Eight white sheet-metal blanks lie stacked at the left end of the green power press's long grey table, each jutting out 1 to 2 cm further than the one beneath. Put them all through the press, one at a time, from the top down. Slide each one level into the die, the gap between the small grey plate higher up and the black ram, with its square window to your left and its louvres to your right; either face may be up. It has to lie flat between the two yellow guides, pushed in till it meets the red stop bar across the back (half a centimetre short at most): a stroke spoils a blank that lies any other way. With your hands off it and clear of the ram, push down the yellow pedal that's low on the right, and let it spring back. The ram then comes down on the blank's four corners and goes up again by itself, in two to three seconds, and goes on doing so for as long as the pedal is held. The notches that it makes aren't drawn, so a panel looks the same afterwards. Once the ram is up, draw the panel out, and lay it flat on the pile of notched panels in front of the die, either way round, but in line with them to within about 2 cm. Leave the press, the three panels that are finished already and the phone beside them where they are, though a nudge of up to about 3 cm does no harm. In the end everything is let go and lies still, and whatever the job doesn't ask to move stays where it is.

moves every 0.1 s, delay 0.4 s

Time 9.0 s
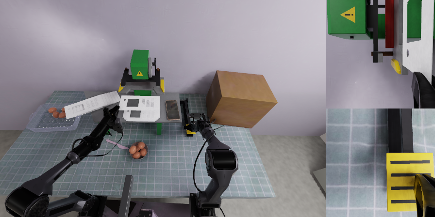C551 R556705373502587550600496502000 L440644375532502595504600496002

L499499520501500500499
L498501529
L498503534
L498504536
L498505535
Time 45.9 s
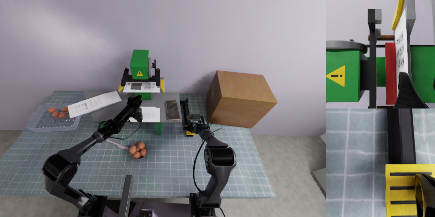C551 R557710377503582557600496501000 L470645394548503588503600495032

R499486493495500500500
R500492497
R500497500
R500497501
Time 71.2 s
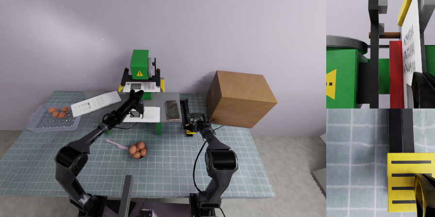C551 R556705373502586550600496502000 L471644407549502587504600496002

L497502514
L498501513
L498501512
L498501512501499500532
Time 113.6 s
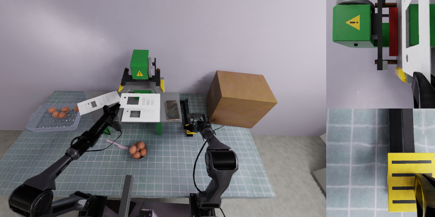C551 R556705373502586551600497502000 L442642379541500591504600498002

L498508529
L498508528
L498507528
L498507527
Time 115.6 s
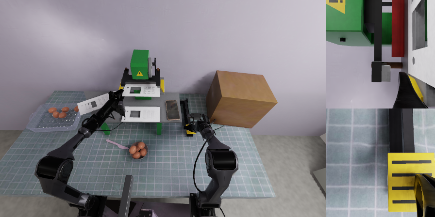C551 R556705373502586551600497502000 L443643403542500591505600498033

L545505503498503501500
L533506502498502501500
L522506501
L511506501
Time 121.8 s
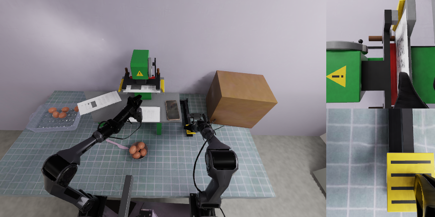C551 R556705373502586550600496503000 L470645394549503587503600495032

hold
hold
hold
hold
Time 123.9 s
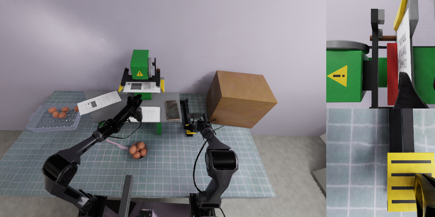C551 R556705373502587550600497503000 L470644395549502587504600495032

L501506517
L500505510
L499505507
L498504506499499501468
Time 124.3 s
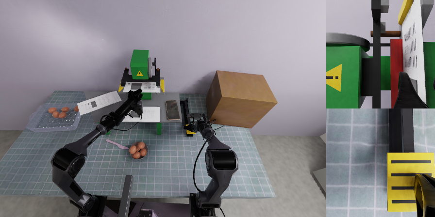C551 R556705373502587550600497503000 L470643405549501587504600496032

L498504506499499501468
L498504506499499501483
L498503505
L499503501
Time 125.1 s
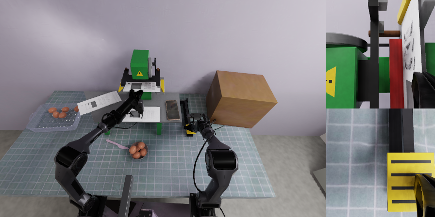C551 R556705373502587550600497503000 L470644408549502587504600496002

L503499440
L502499434
L501500433
L500510442
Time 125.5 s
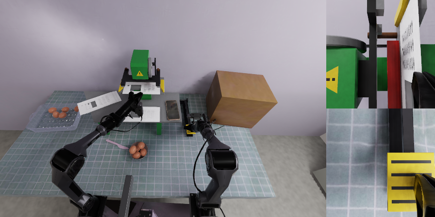C551 R556705373502587550600497503000 L470644403549503587503600495002

L499519451
L498532465
L497537474503500499499
L497536483504500498499
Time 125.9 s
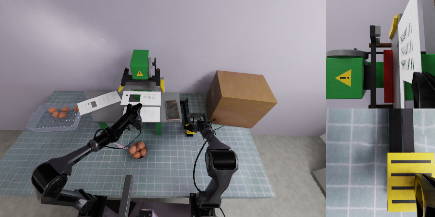C551 R556705373502587550600497503000 L471646379551503586503600494002

L499534488504500498499
L502526494504501498499
L503518498503501498499
L503507503503501498499
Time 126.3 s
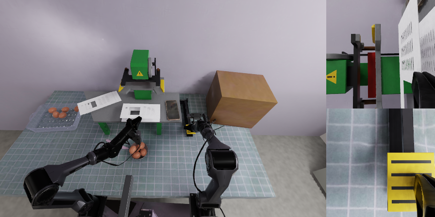C551 R556705373502587550600497503000 L471657368551506586502600492002

L502503508
L501502512
L500501516
L500499514
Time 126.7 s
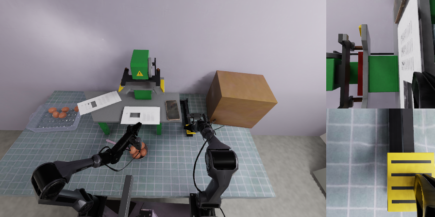C551 R556705373502587550600497503000 L470668365550503586503600494002

L501498511
L501498507
L501499505
L501499503501500500532
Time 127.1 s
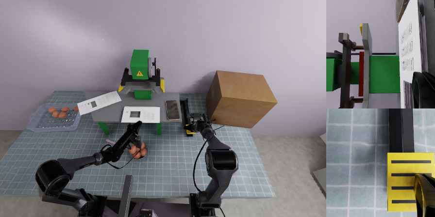C551 R556705373502587550600497503000 L470668368551502586504600496002

L501498503501500500532
L500498498501500500522
L499498493
L497498483
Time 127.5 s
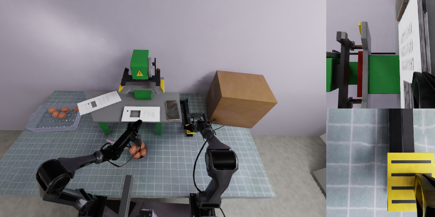C551 R556705373502587550600497503000 L470668370551502586504600495002

L495497473
L494497474
L494497479
L496498487
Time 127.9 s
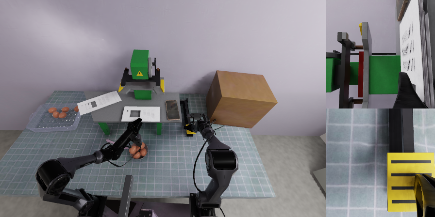C551 R556705373502587550600497503000 L470668369551502586503600496033

L497498493
L498499496
L498499497
L499500497
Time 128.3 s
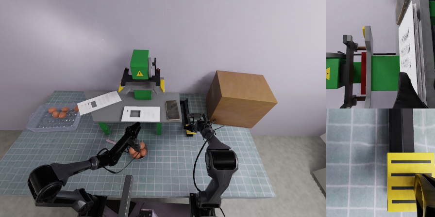C551 R556705373502587550600497503000 L469667362551502586503600496033

L499500497
hold
hold
hold
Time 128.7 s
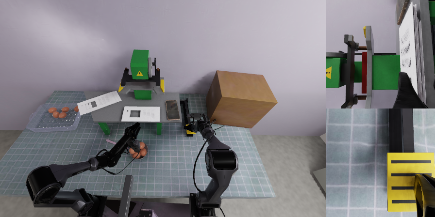C551 R556705373502587550600497503000 L469666361551502586503600496033

hold
hold
L492500500500499500500
L484501500500497500500
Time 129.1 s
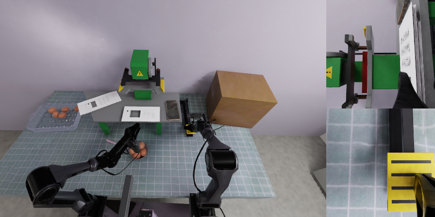C551 R556705373502587550600497503000 L469666360551501586503600496033

L464502500499492500500
L449503499499489500500
L431504498500485500500
L421506498499483500500
L416506498499482500500
L417505498499482500500
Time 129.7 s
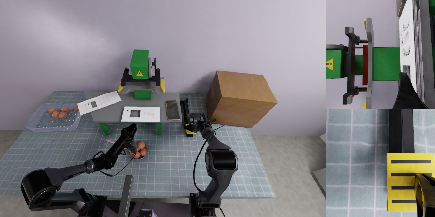C551 R556705373502587550600497503000 L462666359547501588504600497033

L418508500498483501500
L419510502497484501500
L421511506497485500500
L422510510497486500500
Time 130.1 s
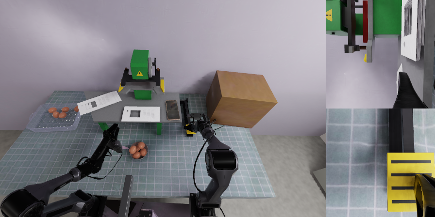C551 R556705373502587550600497503000 L433666358527500596505600499033

L427508518498488499500
L431505526499490499500
L442502534500492499500
L451502539500494499500
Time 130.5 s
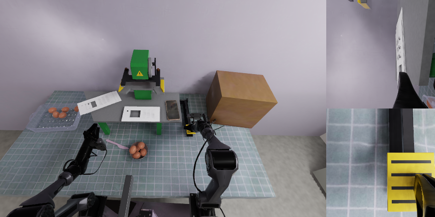C551 R556705373502587550600497503000 L404669358505501600504600499033

L464502541500496499500
L472502541
L481502534
L488503528
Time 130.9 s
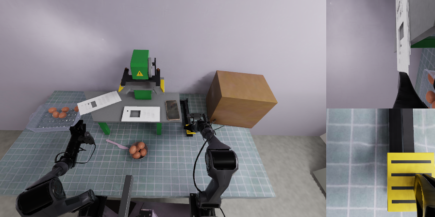C551 R556705373502587550600497503000 L382670366492502600505600498033

L493505520
L495506514
L495506508
L495506505
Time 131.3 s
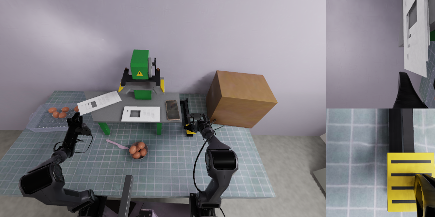C551 R556705373502587550600497503000 L374669376491501600504600500033

L496506504
L496505504
L496505504
L497504503
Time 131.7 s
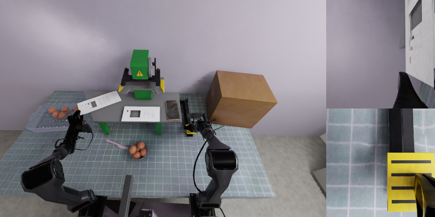C551 R556705373502587550600497503000 L374669381491501600505600500033

L498503502
L499501501
hold
hold
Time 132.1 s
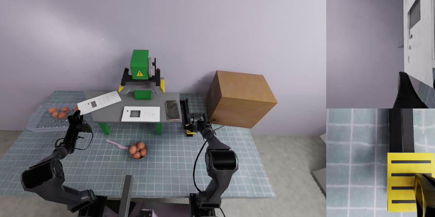C551 R556705373502587550600497503000 L373670381490502599505600499033

hold
L500500500500500500467
L500500500500500500467
L500500500500500500482
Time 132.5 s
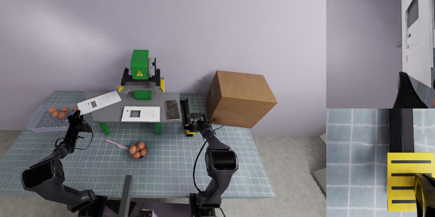C551 R556705373502587550600497503000 L373671382490503599505600498033

hold
L500496499
L500493498
L505485493500502500499
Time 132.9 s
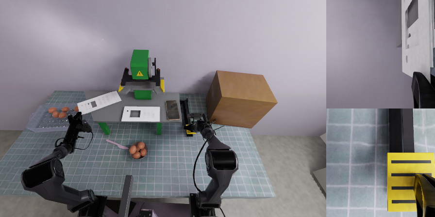C551 R556705373502587550600497503000 L373671382490503599505600498002

L511477488501504500499
L525467478502509500499
L536461470503514499499
L551461464502518499499
L561464462501521499499
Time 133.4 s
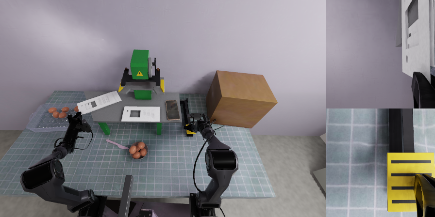C551 R556705373502587550600497503000 L373670381490504599506600496002

L569468469501520499499
L574471478500520498499
L577475491500517498499
L577477500500514498499
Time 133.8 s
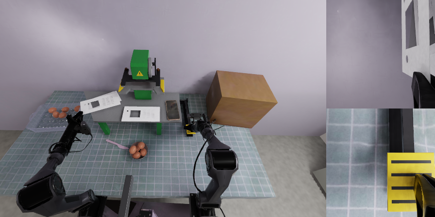C551 R556705373502587550600497503000 L385658374505502600504600497002

L573477509501511498499
L567476513503509498499
L556481515502507497499
L547487516501505498499
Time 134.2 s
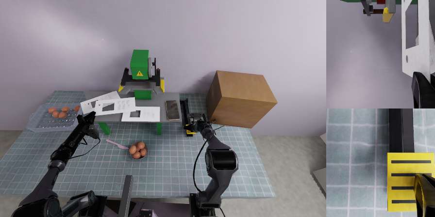C551 R556705373502587550600497503000 L411650369527503596503600496002

L532491514501503498499
L521492511502502498499
L510492506502501498499
L504492502502501498499
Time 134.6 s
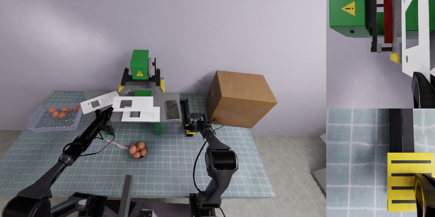C551 R556705373502587550600497503000 L434645374538503592503600496002

L501491500502500498499
L501491499503500498499
L501491499503500498499
L500491499503500498499
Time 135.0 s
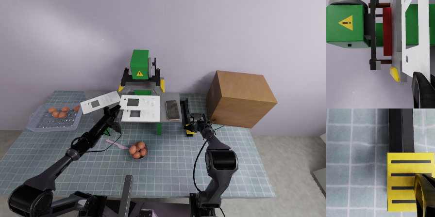C551 R556705373502587550600497503000 L442645378541504591502600495002

L500492499502501498499
L501492499502501498499
L500494499
L500496499
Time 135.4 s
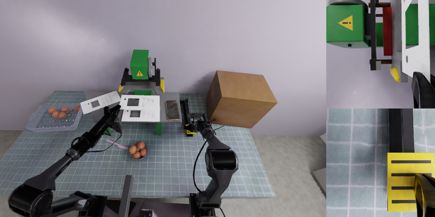C551 R556705373502587550600497503000 L442645378540503592502600495002

L499498500
hold
hold
L499500504
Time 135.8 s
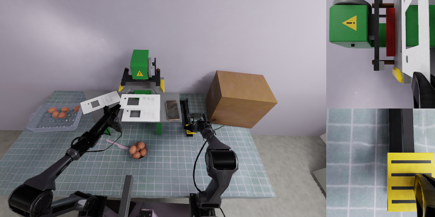C551 R556705373502587550600497503000 L442644378541502591504600496002

L499500509
L499502518
L499505526
L499507529
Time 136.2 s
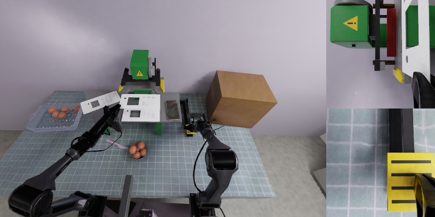C551 R556705373502587550600497503000 L442643378541501591504600497002

L499507529
L500506528
L500506527
L500505527
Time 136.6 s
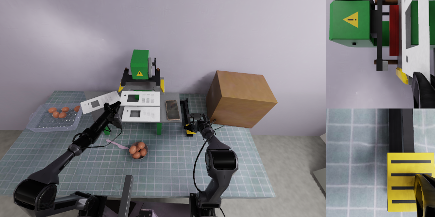C551 R556705373502587550600497503000 L442643383541500591505600498002

L500504526
L500504525
L500504524
L499505519
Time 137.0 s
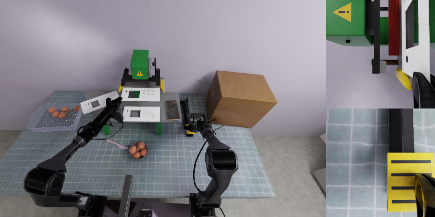C551 R556705373502587550600497503000 L441644393541500591505600498002

L499505515
L499506508
L499505505
L499505503498499501532
